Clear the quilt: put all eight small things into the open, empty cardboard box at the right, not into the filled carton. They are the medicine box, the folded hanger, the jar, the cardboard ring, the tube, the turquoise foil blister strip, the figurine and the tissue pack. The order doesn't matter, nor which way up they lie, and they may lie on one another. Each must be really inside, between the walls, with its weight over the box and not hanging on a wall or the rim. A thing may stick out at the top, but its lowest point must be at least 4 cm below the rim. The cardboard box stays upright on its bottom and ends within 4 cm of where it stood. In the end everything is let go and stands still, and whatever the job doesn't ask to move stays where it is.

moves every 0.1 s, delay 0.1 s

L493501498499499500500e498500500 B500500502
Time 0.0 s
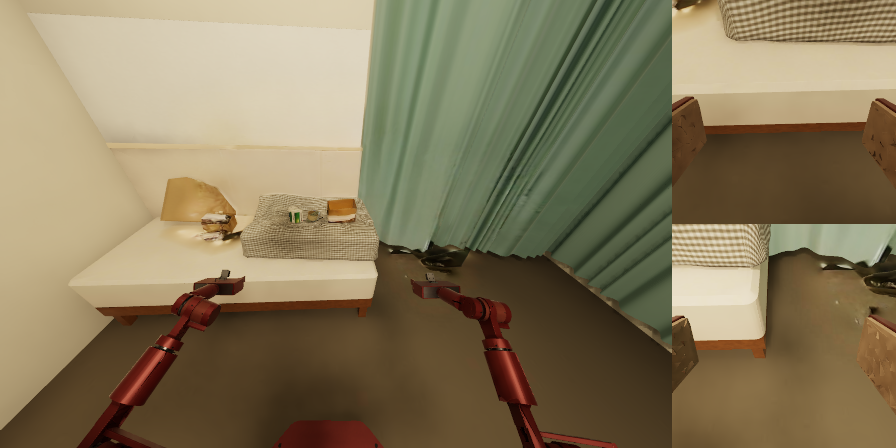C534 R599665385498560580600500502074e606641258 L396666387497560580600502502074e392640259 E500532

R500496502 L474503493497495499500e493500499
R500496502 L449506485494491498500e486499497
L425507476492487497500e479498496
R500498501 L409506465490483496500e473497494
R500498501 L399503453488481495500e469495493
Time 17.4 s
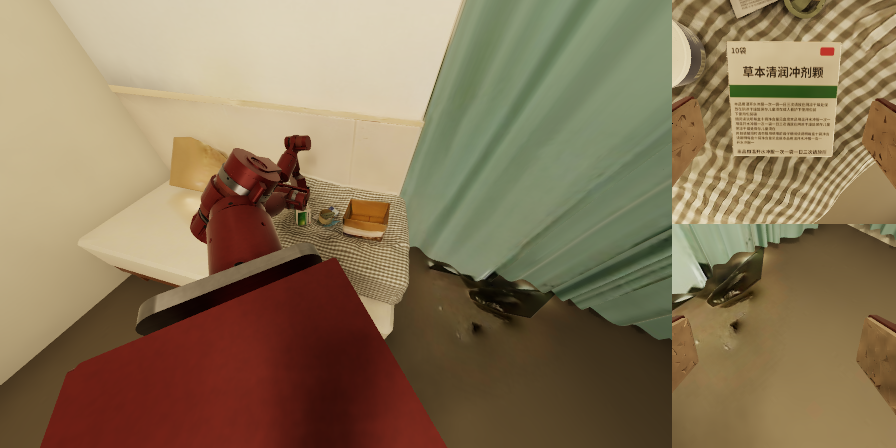C548 R682662216570560539548500412074e573638151 L460664439511597478546475415074e449610386 E563545

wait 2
L499506498
L498511496
L496513495
L497508496
L500509497
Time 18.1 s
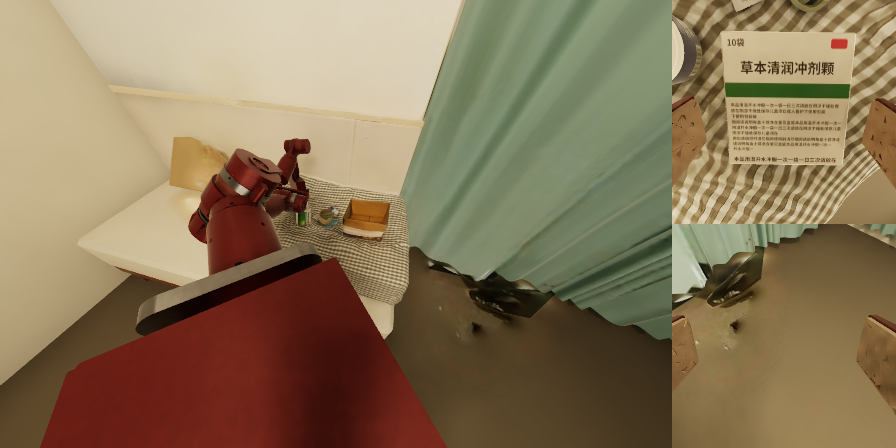C548 R682662216570560539548500412074e573638151 L459668438511597478546476415074e448612384 E563545

L502512497
L501512497
L501512497
L501511498
L500507499
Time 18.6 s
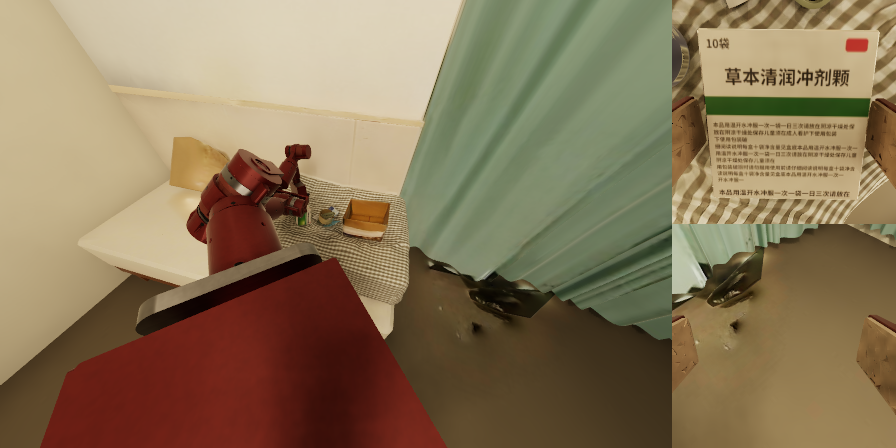C548 R682662216570560539548500412074e573638151 L460674437511597479546476415074e448614383 E563545

L500505499
L501505498
L501504498
L500504499
L500502500501500500460
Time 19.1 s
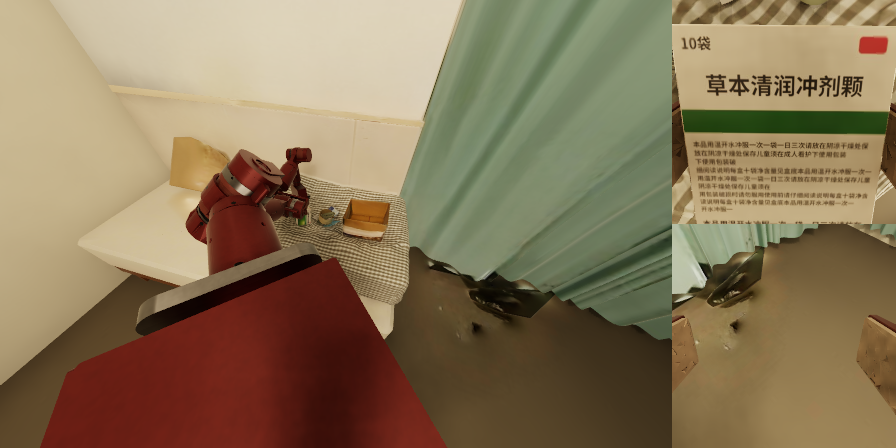C548 R682662216570560539548500412074e573638151 L460676436511597478546476414074e448615382 E563545

L500500500501500500460
L500501500500500500460
L500501500499500500460
L499500500500500500460
L500494500
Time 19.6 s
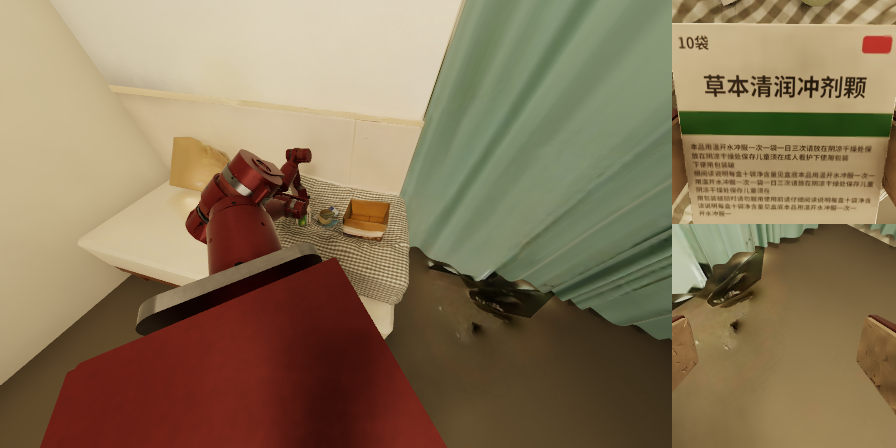C548 R682662216570560539548500412074e573638151 L460676436511597479546476414066e448615382 E563545

L500488500
L500486500
L500487500
L500486500
L500492500
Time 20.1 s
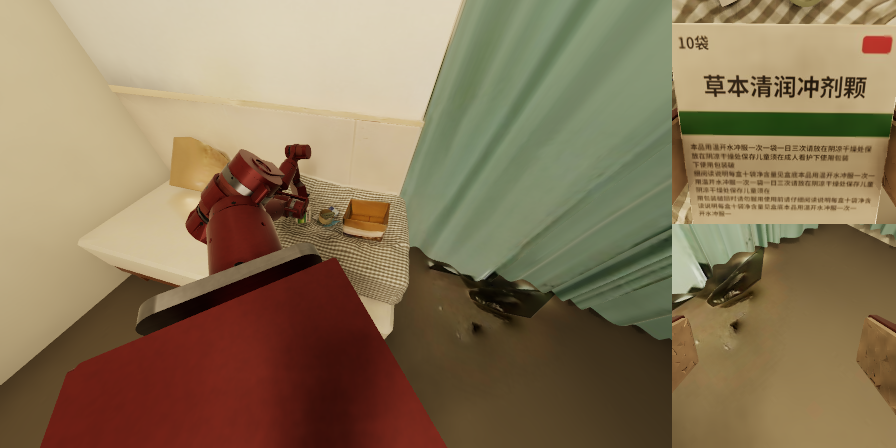C548 R682662216570560539548500412074e573638151 L460670436511597479546476414066e448615382 E563545

hold
hold
hold
L516489500500503498490e509497503
L553459498502512494490e529492509
L586424492505522490490e549484513
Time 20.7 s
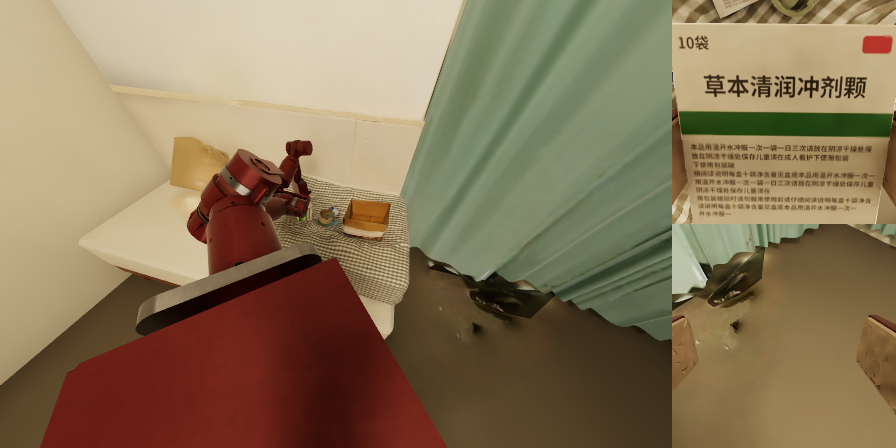C548 R682662217570560539549500413074e573638151 L468662436513597479539476411066e454612384 E563545

L591406484507526489490e558476515
L575407479509525491490e554472513
L544438484508517494490e535479507
L516475494503507498490e515491503
L503496499
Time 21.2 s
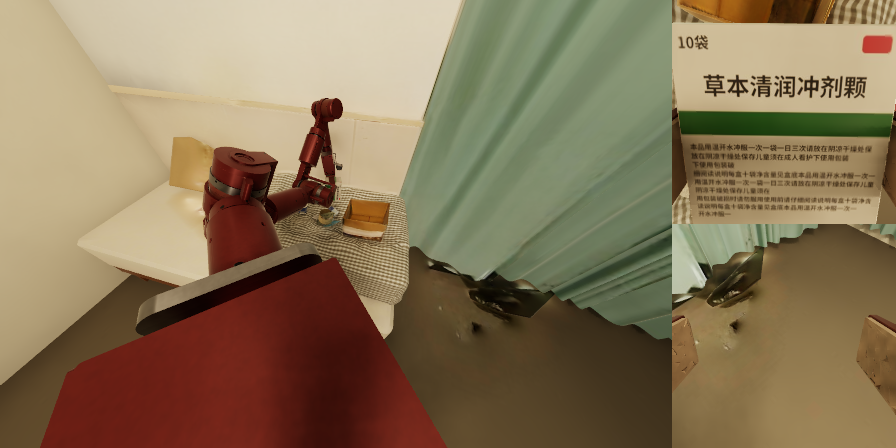C548 R682662216570560539548500412074e573638151 L502625428519597484502484401066e474603389 E563545

hold
hold
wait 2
L506504501500501499490e502502498
L524515502501503498490e509505494
L545529501501505498490e517508489
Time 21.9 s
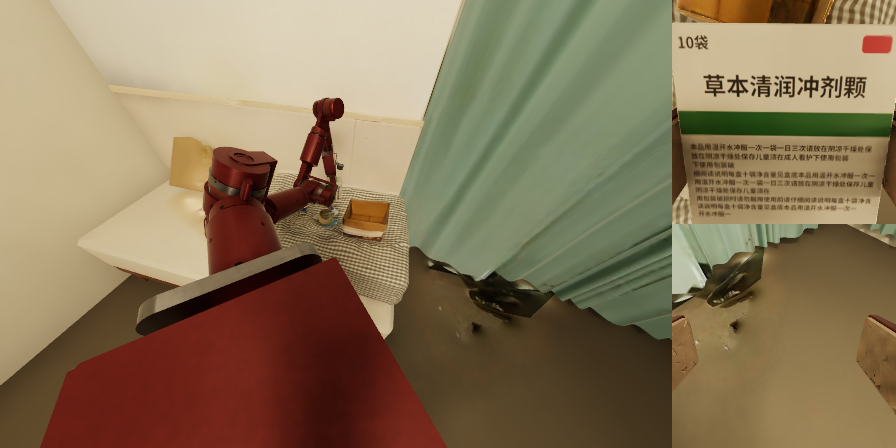C548 R682662216570560539548500412074e573638151 L505628429520597485501484401066e477604387 E563545

L562542497501507497490e524510485
L572551492502509496490e528512480
L573554486503510497490e529512478
L570555480503510497490e528511476
L560549478503508497490e524510478
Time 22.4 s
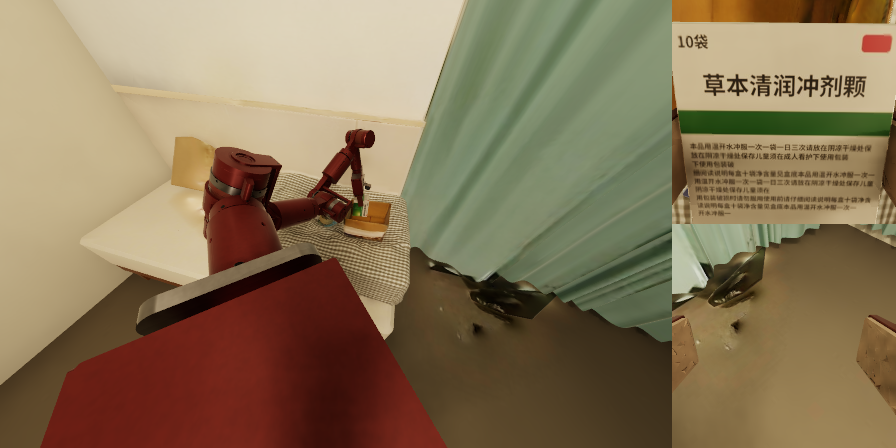C548 R682662216570560539548500412074e572638151 L542654424524596485483489402066e490609379 E563545

L546538479502507498490e519507481
L526523486501505499490e511504489
L510509494e503502495
L501502499
L500500500
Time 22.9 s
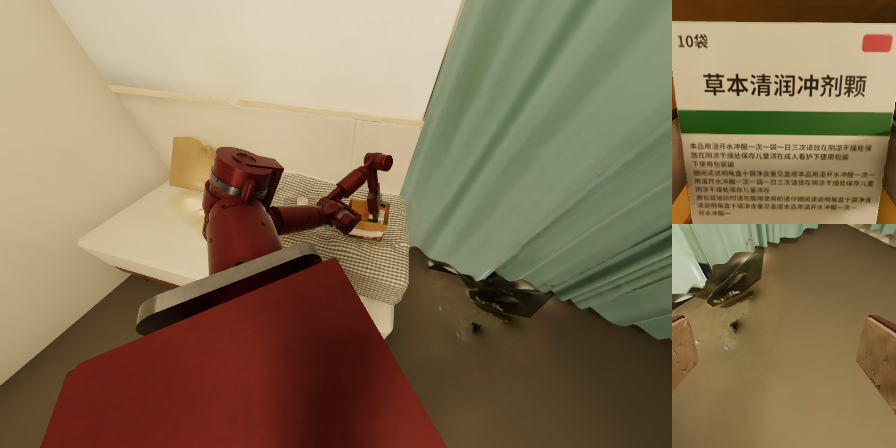C548 R682662216570560539548500412074e573638151 L555666418524596485476491403066e496611372 E563545

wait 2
L500505500
L500509500
L500507500
L500504500
L500504500
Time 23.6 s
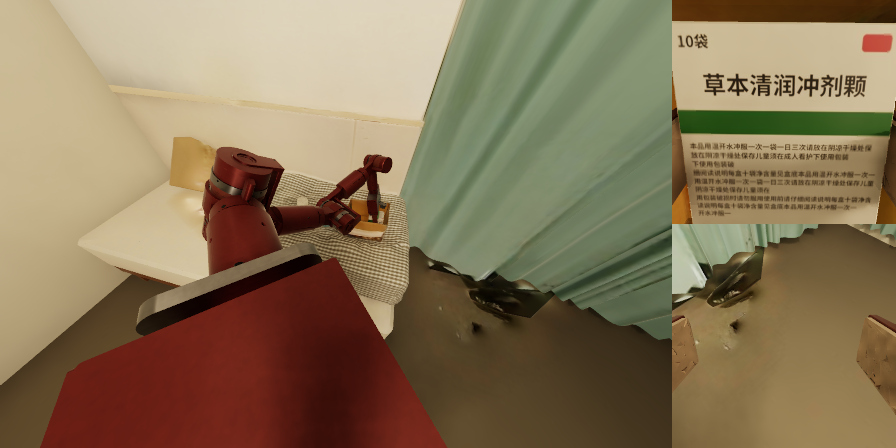C548 R682662216570560539548500412074e573638151 L555668418524596485476491403066e496612372 E563545

L500503499500500500514
L500501500500500500507
hold
hold
hold
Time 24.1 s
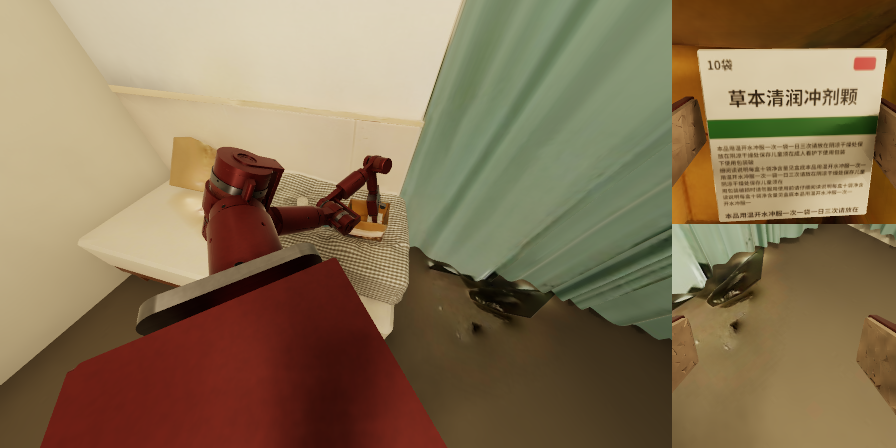C548 R682662216570560539548500412074e573638151 L555669418524596486476492403074e496612372 E563545

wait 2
L500494500
L500488500
L500486500
L500486500
L500491499
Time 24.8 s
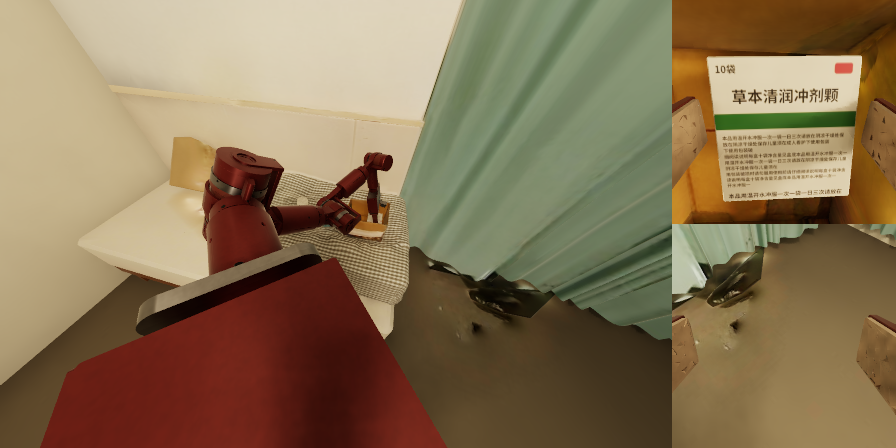C548 R682662216570560539548500412074e573638151 L555664418524596485476491403073e496611373 E563545

L500492500
L500490500
L500493500
L500498500
hold
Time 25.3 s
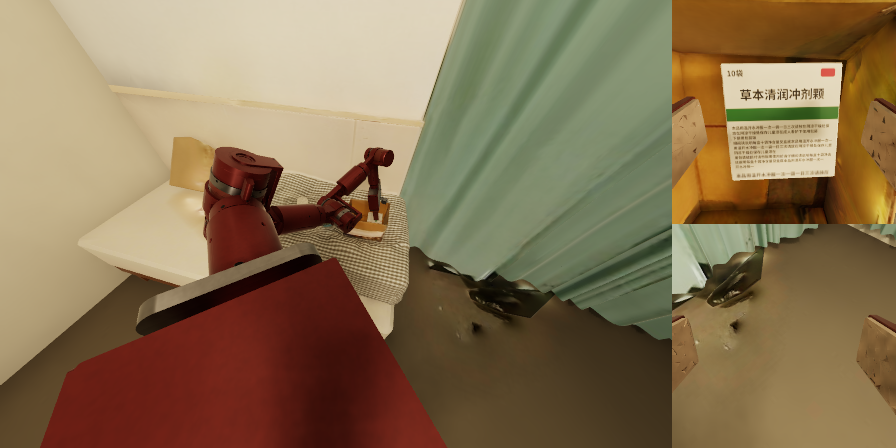C548 R682662216570560539548500412074e573638151 L555661418524596485476492403073e495611374 E563545

hold
L479499512501495503500e490504503
L433494535505483508500e468511510
L399487547508475512500e452515513
L412487535507480511500e459510510
L462494513503492504500e482504504
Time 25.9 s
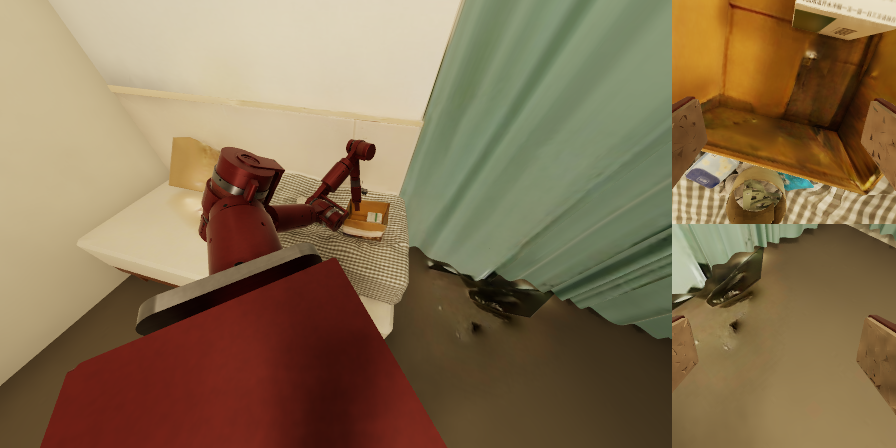C548 R682662216570560539548500412074e573638151 L526656432514599498502498400073e485614377 E563545

L493500502
hold
hold
hold
hold
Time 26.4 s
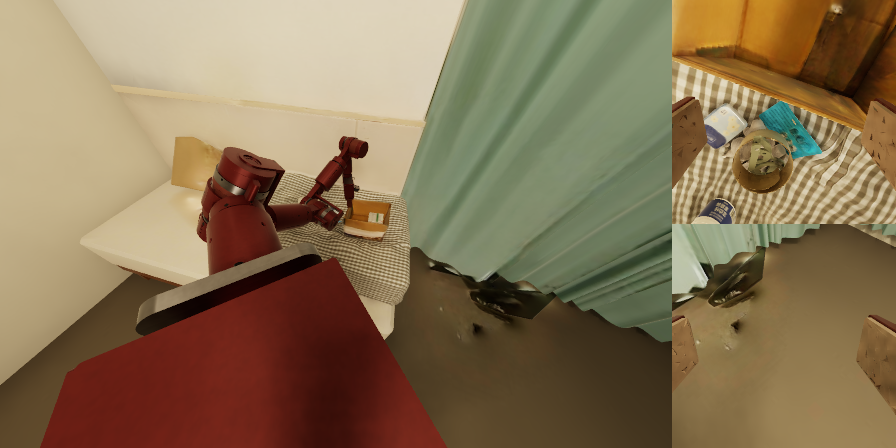C548 R682662216570560539548500412074e573638151 L520655434512599500506500400073e480615378 E563545

L498500500e499500500
L495500501e497501501
L494500502e496501501
L497500501e498500501
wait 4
L485513508501494503500e491505499
L448539526505483509500e470513497
